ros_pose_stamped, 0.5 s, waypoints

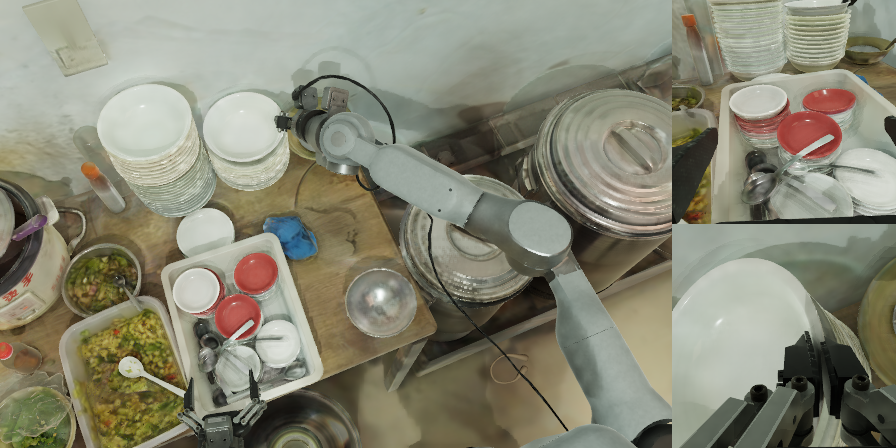R 869 20 176, 70 20 -69, -22 -85 -47, 8. L 421 318 175, 93 -28 -25, -29 -96 2, 100. Camera 162 212 1280, 36 -17 -92, -42 -91 0
right_pose: {position: {x: 0.8691, y: 0.0203, z: 0.1763}, orientation: {x: -0.898, y: 0.195, z: -0.347, w: 0.186}}
right_gripper: {position: 0.0076}
left_pose: {position: {x: 0.4208, y: 0.3184, z: 0.1753}, orientation: {x: 0.782, y: -0.109, z: 0.606, w: 0.096}}
left_gripper: {position: 0.1004}

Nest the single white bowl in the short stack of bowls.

right_pose: {position: {x: 0.8699, y: 0.0242, z: 0.1785}, orientation: {x: -0.898, y: 0.192, z: -0.350, w: 0.188}}
right_gripper: {position: 0.0226}
left_pose: {position: {x: 0.4413, y: 0.3560, z: 0.1774}, orientation: {x: 0.799, y: -0.073, z: 0.593, w: 0.073}}
left_gripper: {position: 0.0925}
